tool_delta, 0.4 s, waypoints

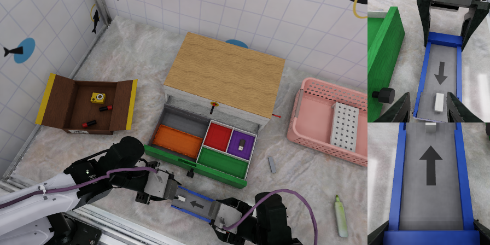R 91 713 18, -64 70 33, 36 -11 93, 62. L -25 642 73, 83 53 -18, -23 3 -97, 31. Camera 753, 0 92 38, 100 0 0

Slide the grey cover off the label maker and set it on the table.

R490478501510499509486 L486527511488497503499
